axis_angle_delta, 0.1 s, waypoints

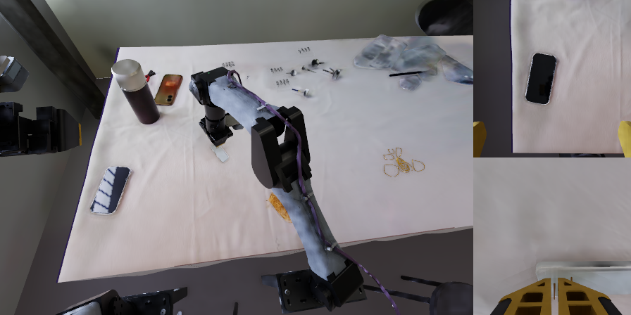R 448 -9 26, -1 0 -100, -89 -46 1, 1. L 278 281 312, 44 0 -90, 1 -100 0, 93. Camera 57 3 584, 50 -11 -86, -12 -99 6

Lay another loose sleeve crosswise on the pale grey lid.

right position: 0.1 -0.1 -0.6; rotation: 0.13 -0.28 0.95 0.6; gripper: 0.0
left position: 0.0 0.0 0.0
